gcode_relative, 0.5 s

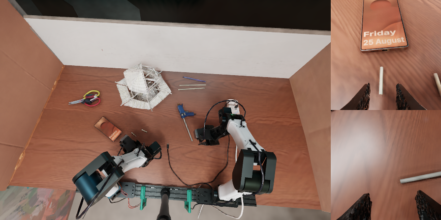R 269 -163 86, -15 57 -81, 97 25 -1, 45. L 225 236 46, 50 67 -54, 79 -61 -3, 23. Camera 66 9 914, 40 3 -92, 7 -100 0

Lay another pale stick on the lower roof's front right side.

T1 G91 G1 X0.0 Y0.0 Z0.0 A0.0 B0.0 C0.0 S45.8
T2 G91 G1 X-2.7 Y8.3 Z-12.4 A0.0 B-0.1 C0.5 S23.6
